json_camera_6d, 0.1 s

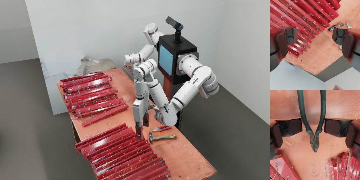R 75 166 1978, 7 92 39, 34 35 -87, 26. L 51 265 1550, 7 79 60, 38 -58 72, 102. Camera 1298, 0 -83 -56
{"right": {"position": [0.075, 0.166, 1.978], "rotation": [0.937, -0.198, 0.287, 0.341, 0.348, -0.873], "gripper": 0.026}, "left": {"position": [0.051, 0.265, 1.550], "rotation": [-0.921, -0.179, 0.346, 0.383, -0.582, 0.718], "gripper": 0.102}}

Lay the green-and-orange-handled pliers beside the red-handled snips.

{"right": {"position": [0.078, 0.172, 1.970], "rotation": [0.941, -0.193, 0.277, 0.330, 0.348, -0.878], "gripper": 0.015}, "left": {"position": [0.051, 0.265, 1.550], "rotation": [-0.921, -0.179, 0.346, 0.383, -0.583, 0.717], "gripper": 0.102}}
